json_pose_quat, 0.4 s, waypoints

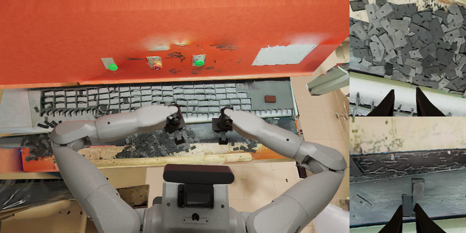R 480 -167 109, 1 1 -100, 0 100 1, 15. L 452 75 177, 1 0 -100, -34 94 0, 25. Camera 45 56 1351, 38 1 -93, 3 -100 0
{"right": {"position": [0.480, -0.167, 0.109], "rotation": [0.004, -0.001, 1.000, 0.003], "gripper": 0.015}, "left": {"position": [0.452, 0.075, 0.177], "rotation": [0.003, -0.171, 0.985, 0.000], "gripper": 0.025}}

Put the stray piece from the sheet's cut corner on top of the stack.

{"right": {"position": [0.477, -0.154, 0.088], "rotation": [-0.003, -0.003, 1.000, 0.003], "gripper": 0.011}, "left": {"rotation": [0.003, -0.172, 0.985, 0.000], "gripper": 0.026}}
